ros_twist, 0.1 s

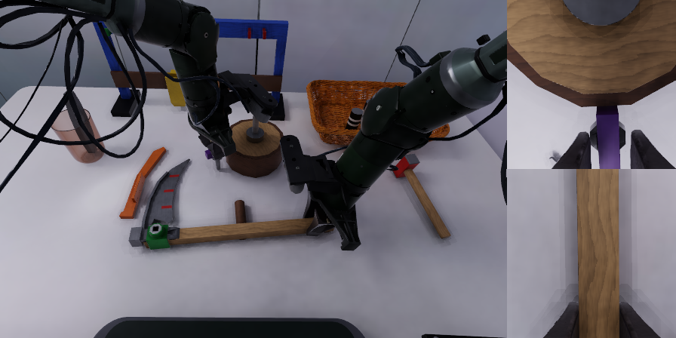R 222 -133 21, -7 27 -96, 99 11 -4, 20. L 355 41 67, 6 -9 -99, -87 -49 0, 23. Camera -19 -18 439, 65 -3 -76, 0 -100 3

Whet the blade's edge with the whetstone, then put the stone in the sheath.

right_twist: {linear: {x: 0.000, y: 0.000, z: 0.000}, angular: {x: 0.00, y: 0.00, z: 0.00}}
right_gripper: {position: 0.000}
left_twist: {linear: {x: -0.001, y: 0.007, z: 0.032}, angular: {x: -0.01, y: -0.01, z: 0.04}}
left_gripper: {position: 0.027}
